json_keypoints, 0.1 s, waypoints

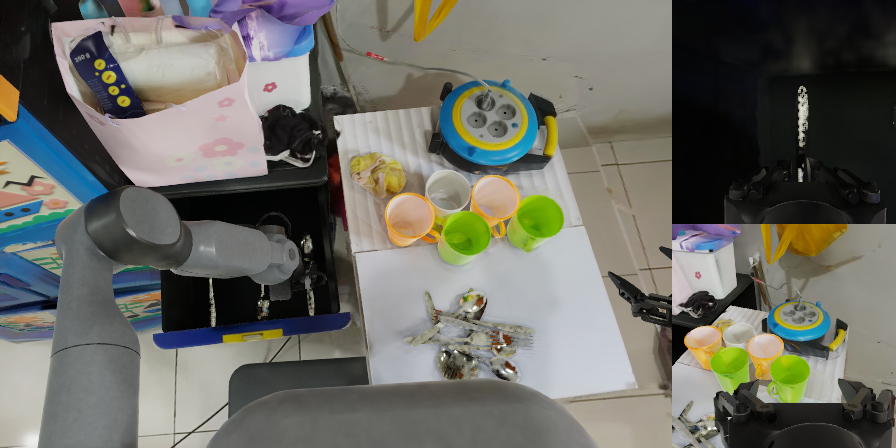R 296 -465 246, 76 27 -59, 35 -94 2, 89. L 427 25 -226, 7 -23 -97, -2 97 -23, 19. Camera 102 -17 976, 36 -2 -93, -6 -100 0
{"right": {"points": [204.5, -498.2, 316.6, 276.3, -414.1, 244.7, 314.9, -516.4, 246.7]}, "left": {"points": [418.3, 52.8, -109.3, 426.3, 44.5, -230.4, 426.9, 6.5, -221.4]}}

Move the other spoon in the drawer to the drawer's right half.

{"left": {"points": [418.0, 51.7, -109.1, 426.2, 45.1, -230.3, 427.1, 5.4, -221.3]}}
